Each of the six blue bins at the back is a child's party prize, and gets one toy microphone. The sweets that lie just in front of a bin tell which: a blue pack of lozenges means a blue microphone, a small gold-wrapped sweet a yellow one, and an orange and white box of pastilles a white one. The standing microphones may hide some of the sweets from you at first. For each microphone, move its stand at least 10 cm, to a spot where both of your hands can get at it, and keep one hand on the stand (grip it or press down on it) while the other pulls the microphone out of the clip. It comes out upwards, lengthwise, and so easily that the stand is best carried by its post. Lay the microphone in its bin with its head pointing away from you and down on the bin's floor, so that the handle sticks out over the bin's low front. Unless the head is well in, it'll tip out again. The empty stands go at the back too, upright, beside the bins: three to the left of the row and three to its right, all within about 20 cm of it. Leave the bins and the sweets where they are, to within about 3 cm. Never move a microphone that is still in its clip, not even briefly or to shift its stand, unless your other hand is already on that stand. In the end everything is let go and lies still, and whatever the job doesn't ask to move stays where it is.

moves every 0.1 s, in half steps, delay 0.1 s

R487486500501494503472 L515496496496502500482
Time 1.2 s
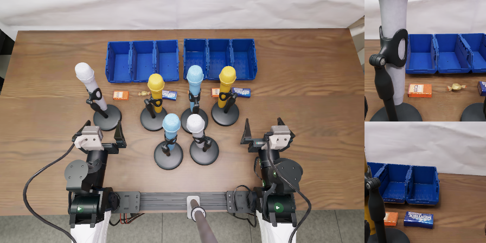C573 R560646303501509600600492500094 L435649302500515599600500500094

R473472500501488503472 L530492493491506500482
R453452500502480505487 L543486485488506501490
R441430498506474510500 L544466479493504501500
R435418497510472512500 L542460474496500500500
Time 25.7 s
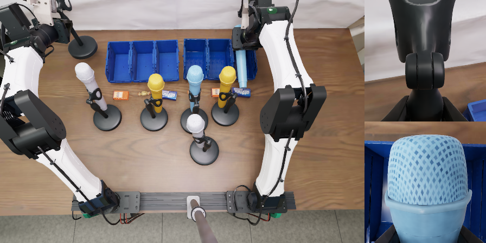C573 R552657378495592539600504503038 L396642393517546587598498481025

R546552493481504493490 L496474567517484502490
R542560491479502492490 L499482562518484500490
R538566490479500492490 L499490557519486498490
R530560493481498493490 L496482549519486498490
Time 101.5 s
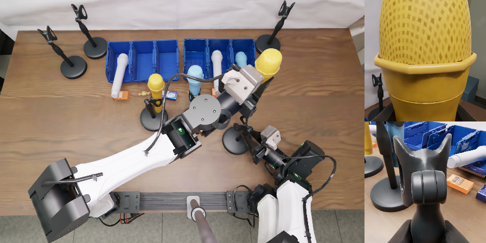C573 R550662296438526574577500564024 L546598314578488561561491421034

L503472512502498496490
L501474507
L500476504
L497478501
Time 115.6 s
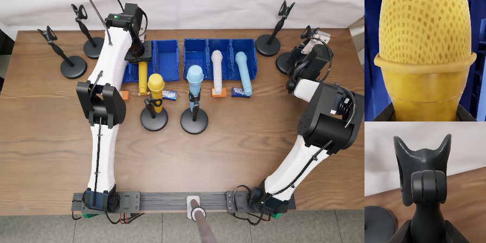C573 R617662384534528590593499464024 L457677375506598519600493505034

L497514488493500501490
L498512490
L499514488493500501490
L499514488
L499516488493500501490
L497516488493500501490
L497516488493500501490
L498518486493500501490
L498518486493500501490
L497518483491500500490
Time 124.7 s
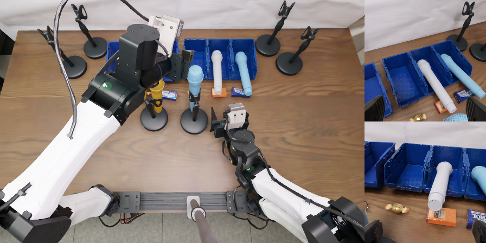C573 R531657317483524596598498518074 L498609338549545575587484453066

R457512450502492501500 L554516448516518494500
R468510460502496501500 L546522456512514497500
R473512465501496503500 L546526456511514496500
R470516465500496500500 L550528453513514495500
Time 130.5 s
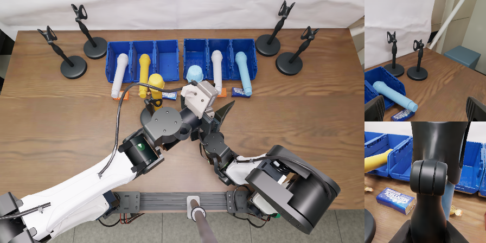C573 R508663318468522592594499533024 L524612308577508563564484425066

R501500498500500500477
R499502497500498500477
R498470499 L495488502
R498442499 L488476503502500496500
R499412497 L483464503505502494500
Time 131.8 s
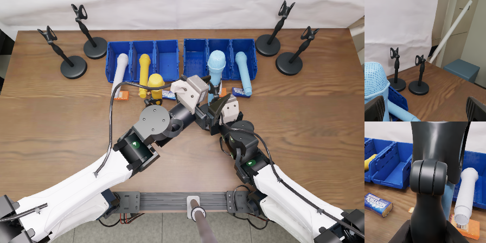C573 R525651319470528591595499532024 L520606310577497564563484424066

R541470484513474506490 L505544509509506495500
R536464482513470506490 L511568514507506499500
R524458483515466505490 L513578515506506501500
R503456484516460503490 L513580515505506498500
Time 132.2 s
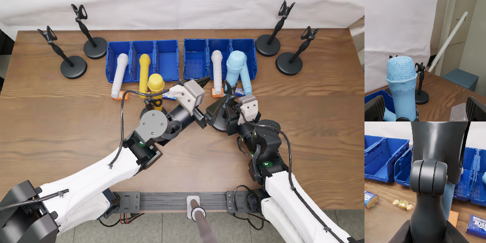C573 R539652319465530589593502536024 L521613312577487563561485422066

R492458485516458503490 L514582516505506498500
R484462488516458503490 L516584517504506497500
R481462493519460502490 L515584519501506498500
R480474499519464502490 L517580519499506497500
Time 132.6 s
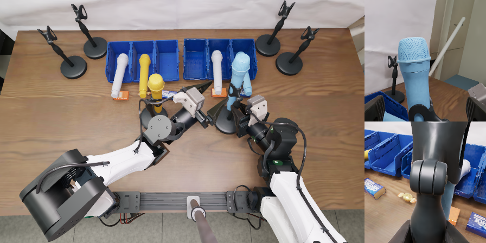C573 R541654317453531583587505548024 L524624316577479561559486421066

R481480502521468502490 L519574520499504497500
R482500500520476501490 L521560521497504496500
R482514496515482501490 L521538521497504496500
R486524489508486502490 L521512521501504494500
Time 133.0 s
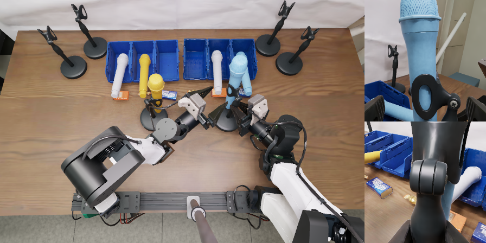C573 R540655319445524580582501557024 L526638318577481561559485421066

R486524487504490502490 L518494518503504490500
R490512488506492501490 L516490517502504492500
R490504493509494500490 L515488514501504494500
R490504493509494500490 L514484513503504495500
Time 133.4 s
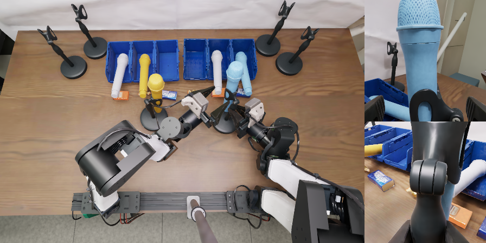C573 R540661318443525579581503558024 L528639320577479561559484421066

R491504491506494501490 L514484511
R491504491506494501490 L514488511
R491502491506494501490 L514490511
R489506490506494501490 L514492511
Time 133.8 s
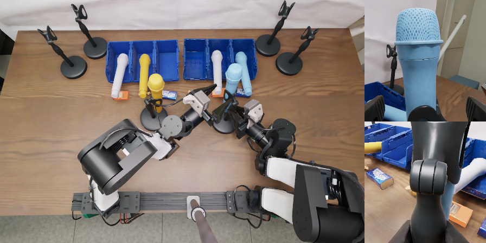C573 R540663319443524579581502558024 L529638321576478561559484420066

R490504488504494502490 L512492508
R491502487 L510492507
R493502488 L508492506
R491502487 L508492506
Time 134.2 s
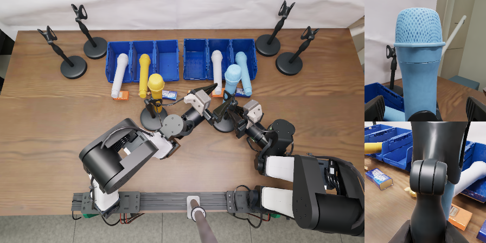C573 R540663319443522579581499559024 L530638322576477561558484420066

R491502487 L508492506
R493502488 L508492506
R493500488 L507494503
R493500488 L504498502
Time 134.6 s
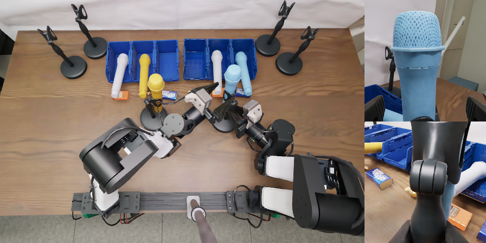C573 R540663319442522579581499559024 L531637322577477560558484420066

R493500488
R493500488
R493500488
R493500488
R493500488
R496500494499498502490 L514498518
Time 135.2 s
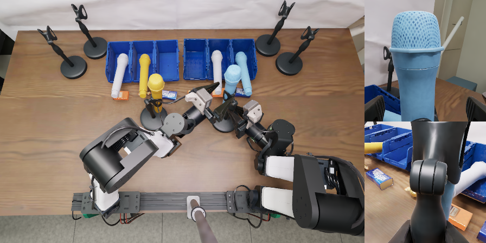C573 R539663319442522578580499560024 L531637322577477559557484419066

R502500501500500500490 L529498532
L534496539501498498500
L533494534
L525494526
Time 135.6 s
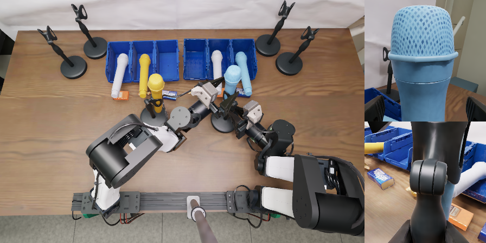C573 R539663318442522578580499560024 L536637327577477559557484419066

L519494520
L510496512501498498460
L504498506501498498460
L501502503499498497460
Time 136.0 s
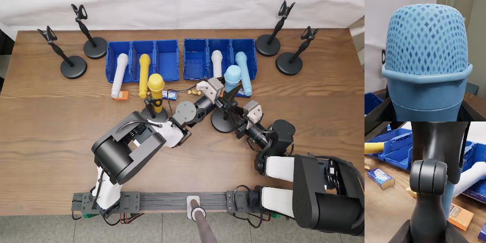C573 R539663318442522578580499560024 L539636330577476559557484419037

L499502502499498497464
L499502502499498497464
L499502502498498499464
L493472501506496492490
L486442497512496484490
L478414496518494477490
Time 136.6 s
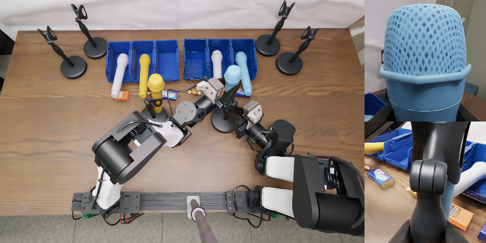C573 R539663318442522578580499560024 L539636330577476559557484419037

L478414494518496477490
L477388498518496477490
L476370499517496479490
L476362499516496481490
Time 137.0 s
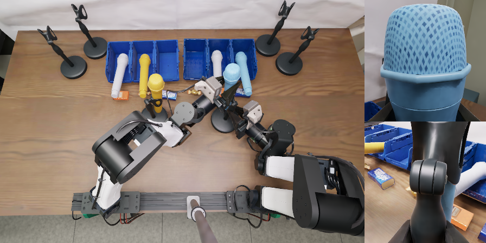C573 R539663318441522578580499560024 L538631331575471559557484419037

L477346502514496485490
L480348504510498489490
L480360499512498490490
L479356498512500490490
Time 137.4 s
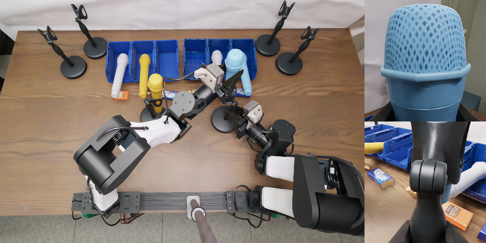C573 R540663318442522578580499560024 L536617334574471560558484420037

L482360500507502495490
L483372498507502495490
L482362496508502493490
L484370497506502496490
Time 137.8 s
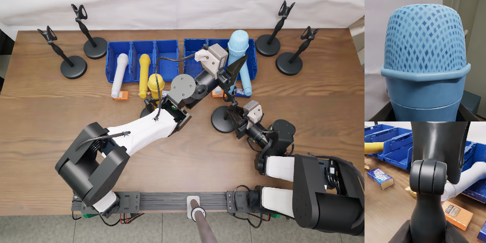C573 R540663318442522578580499560024 L536606337576476561558483421037

L484386492507502495490
L484402501509500491490
L486422511508498493490
L488438516505496494490
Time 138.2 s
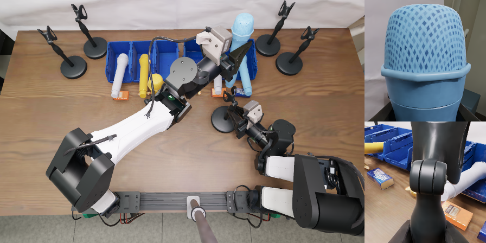C573 R540663318442522578580499560024 L536598340576479561559482421037

L489450517504496495490
L495464515
L495472515503498499490
L499480515
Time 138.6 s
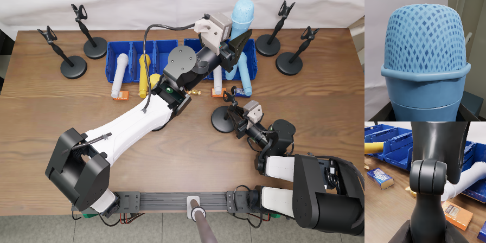C573 R540663318442522578580499560024 L535594343575479563560482422037

L499482515503498499490
L500480513503498499490
L499480511
L497476505
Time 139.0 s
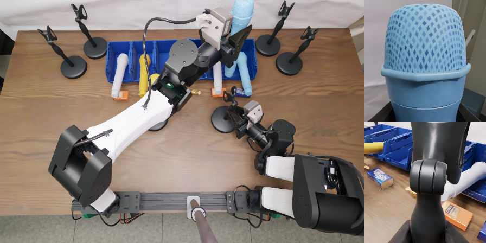C573 R540663318442522578580499560024 L535594346575481564561482423037

L497476501
L497480496
L497480496
L497482496
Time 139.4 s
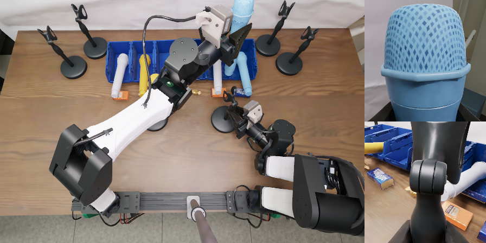C573 R540663318442522578580499560024 L535594347575481564561482423037

L497480496
L497482496
L497480496
L497480496
L497482496
L497482496
L497482496
L497480496
R500470500 L490486506502496501490
R500440500 L481492515499494506490
R499418497 L477494520498492508490
R513398502514504498490 L467498526497488512490
R526380506520508496490 L462502528497486516490
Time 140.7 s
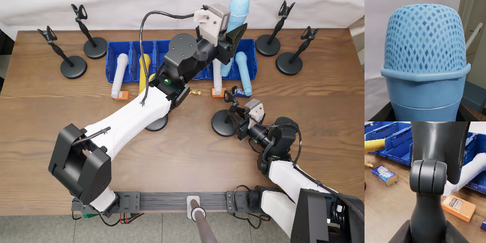C573 R540660317443529577581505558024 L533597350574488566564481426037

R543386503521514497490 L456510532492484521490
R553398501521518497490 L450510534492480521490
R560416500517522497490 L446510534490480522490
R563428499515522496490 L443512535490478522490
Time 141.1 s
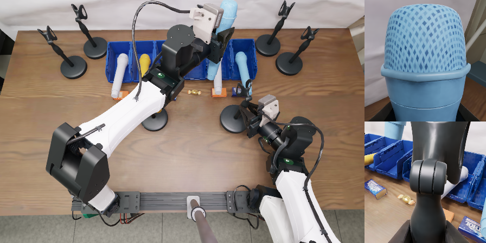C573 R549648316453527584588504548024 L526609356569511571572480433037

R567434504515524496490 L440514537488476521490
R570436507513524495490 L441518538485474522490
R546446507513516495490 L457504528493480514490
R546446511514516494490 L460514532493480514490
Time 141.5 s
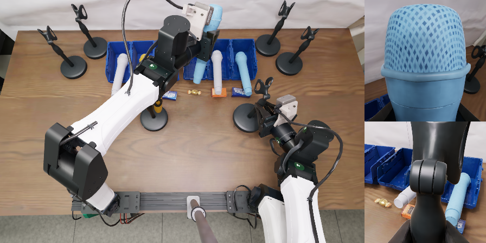C573 R560645316466527590594503535024 L519616360561527575580481442037

R554446517512520495490 L456534532484480519490
R549446517512518495490 L461532530488482516490
R553450528512520495490 L457532533488480516490
R559456535510522494490 L453536533483478516490
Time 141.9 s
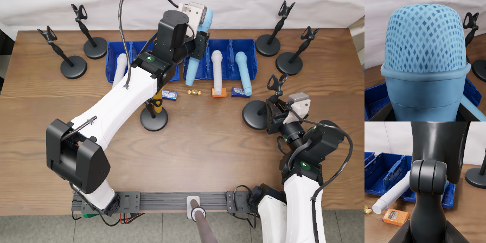C573 R568642318476526593597502524024 L513623364552541575585482451037

R550456533509518495490 L459526529488482512490
R553452541512522495490 L456532532486480511490
R554448553512522495490 L453540528479478512490
R548452548510520494490 L461530525484480510490
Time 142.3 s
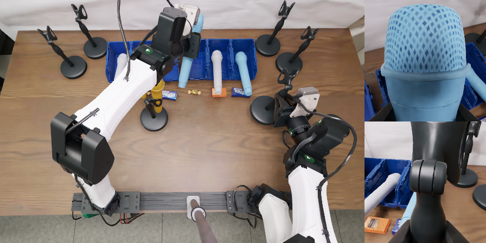C573 R576641323487527595599502513024 L506632367542555572590484460037

R547456554510522494490 L457536528484480510490
R545454564512522495490 L454542526480478510490
R536456560512518495490 L459534525483480507490
R536458564512520495490 L456540526483480507490
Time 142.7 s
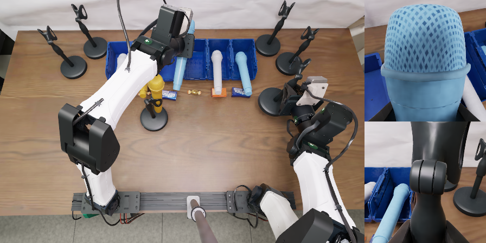C573 R585641332500527596600501500024 L499642370531570565594484471037

R536460573512522495490 L456546523479480507490
R531460564510520494490 L464536520484482506490
R531464564510522494490 L461544521482482505490
R532466571512524495490 L458550517479480507490
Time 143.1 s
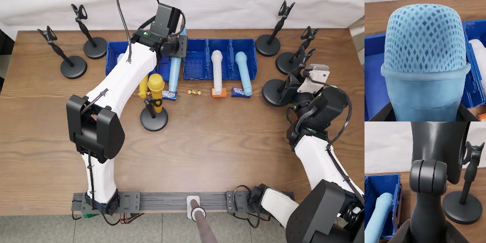C573 R589642341509529595600500490024 L493651372524579556597484481037

R527464564512518495490 L465538516484484506490
R525474563512520495490 L465548516483484507490
R525480568514522494490 L463556511479484507490
R517476557513516495490 L472540511486488506490
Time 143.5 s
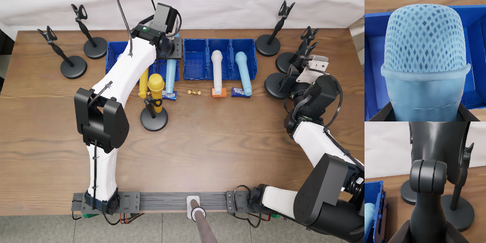C573 R593645351519528594598499481024 L488660373518587546598485490037

R511492550511516496490 L473550509484488506490
R511502550512518497490 L473558505481490506490
R506518543512512497490 L482562505482494505490
R503526526510508498490 L489564504485496504490
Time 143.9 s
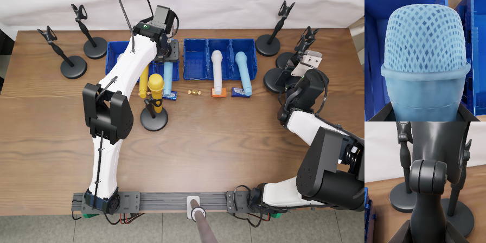C573 R595652358526527593596499474024 L483670373513592536599488497037

R503524512508504497490 L496552503489498504490
R497516507508502497490 L503532504493498501490
R493518501 L503522504495498497490
R492520498 L503518504495498496490
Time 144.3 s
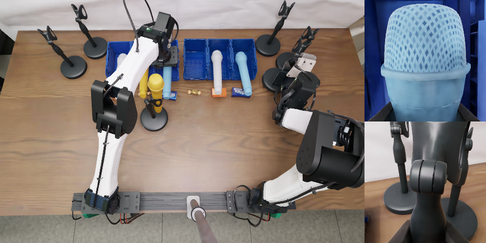C573 R596657359528524593596500472024 L483678373511595530599489499037

R490520497 L499518502495498497490
R489514499 L499518502495498497490
R489510499 L499518502
R491506500 L499516502496498498490
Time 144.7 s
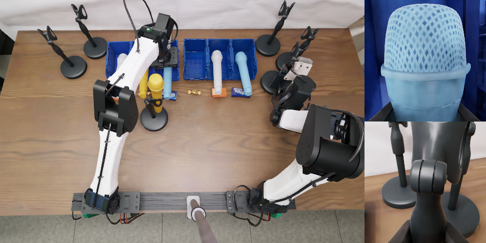C573 R596662359528525593596500471024 L482681374512595528599487500037

R489508499 L500516500495498497490
R489508499503496499490 L499518502
R489504499 L500514500
R487502498 L500508500
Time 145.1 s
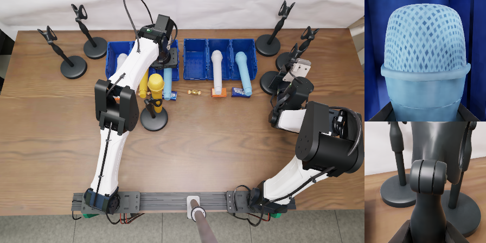C573 R597663359528523593596500471024 L482683374513596526599486501037

R488502497
R488502497
R488502497
R488502497
R488502497
R488502497
R488502497
R490502497
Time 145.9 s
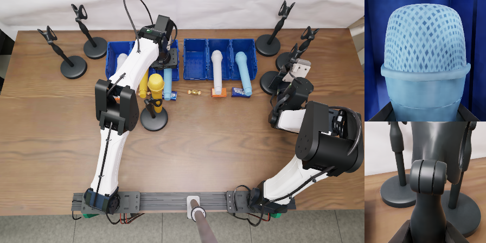C573 R597663359528523593596500471024 L482683373513596526599486501037

R491502500
R491502500
R493502501
R493502501
R493502501
R493502501
R493500501
R496502500
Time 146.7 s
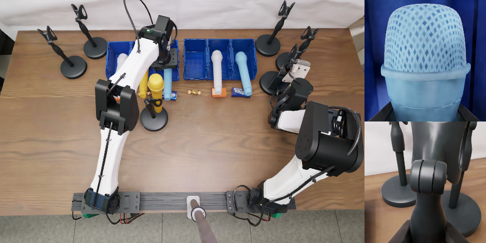C573 R596663359528523593596500472024 L482684373513596526599486501037

R496500500
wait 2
R498500499500500500540 L500500500500500500514
R500498500500500500540 L500500500500500500511
R494482479500500500540 L501472498506500501510
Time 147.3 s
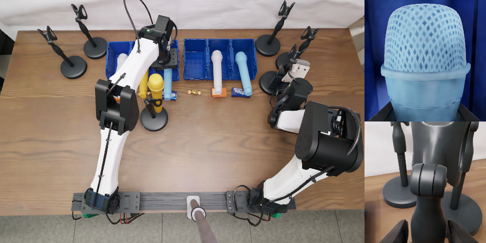C573 R596663359527522594596500472048 L482684374513596526599486501043

R491468460497500501513 L500444496513502500500
R479456447500498500496 L499422493517502502500
R469446449504494500492 L498396490520502501500
R455462451502488501500 L490378488527508500528
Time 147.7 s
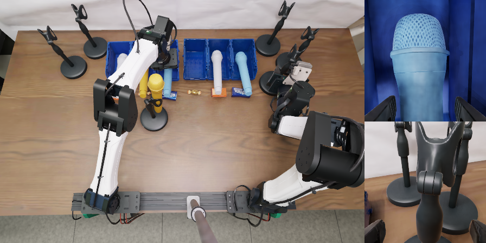C573 R593656353527520594596500473066 L482680374515594530599485500048

R445474453502484501500 L479378479529512501528
R437480456504480502500 L462396459528520502514
R432484458504478502500 L453410450529528501500
R428482461504476502500 L442430436529534501500
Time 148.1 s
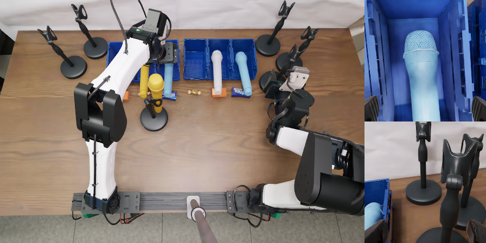C573 R584652347519518597598500481066 L479667372517589542598484494075

R427482462505476503500 L441444429527538500500
R450488476504482502500 L463460440518532500500
R450494476504484502500 L471468437519534498500
R445494471504482502500 L470472430524536496500
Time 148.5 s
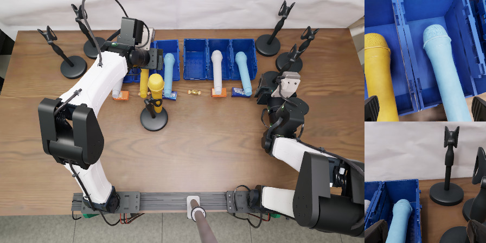C573 R573649342506514599600501494066 L469660365525581552596484479075

R451494474503484504500 L470476430520532496500
R451492474503482504500 L468470429525534494500
R447494472505480504500 L470474425528536493500
R451496474503482504500 L475482423523534493500
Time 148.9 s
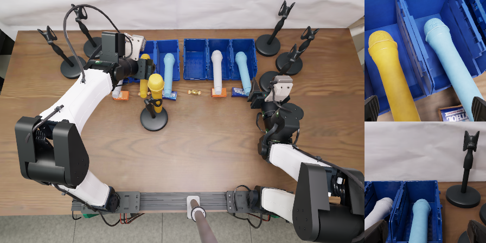C573 R564646338496511599600502504066 L461658356534574558593484466075

R446498474503482504500 L479484421526534493500
R442496472503480504500 L481486415529536492500
R451498474503482504500 L485490417524534492500
R450496471503480504500 L490490415527534491500
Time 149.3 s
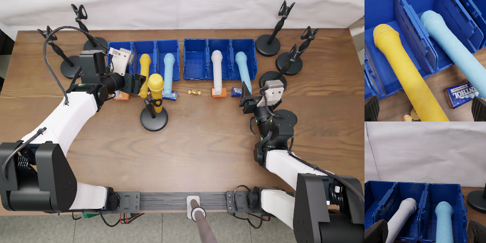C573 R555645334486508599599502514066 L455658347543566562588484456075

R444496468502480505500 L493492410532536489500
R451498472502482505500 L498496417527532491500
R449496473502480505500 L504496413529534490500
R444498468502478505500 L510498407533538487500
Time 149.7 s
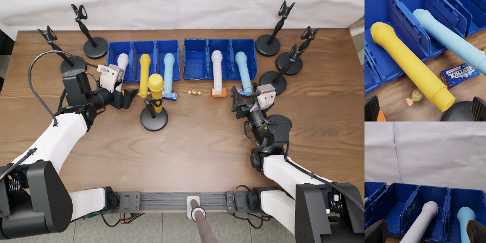C573 R546643330475504597597503525066 L450658337553554566582487445075

R453500473500482504500 L513498418526532488500
R451498472502482505500 L525498417528534487500
R444498468502478505500 L532498411534534485500
R436496462501476507500 L538504403532536484500
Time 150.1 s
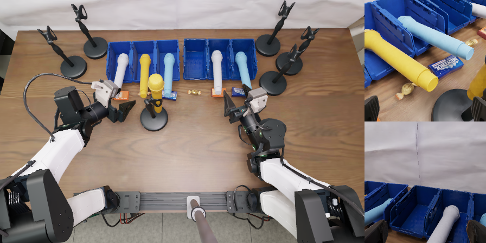C573 R536641326462499593593504538066 L449659325564539566574493433075

R435496460501474507500 L548508406528536483500
R439492461501476507500 L556506425525534485500
R442496463499476506500 L561508439520530487500
R453498468499480506500 L566516465507522490500
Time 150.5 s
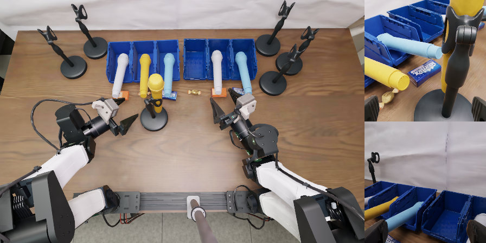C573 R525639320450496587586506550066 L453659317573525564565502424075

R466500474497484505500 L568526484494516490500
R476506481496488505500 L558528495486508491500
R481508484495492502500 L540528500485500495500
R486508489495494502500 L530524501486498497500
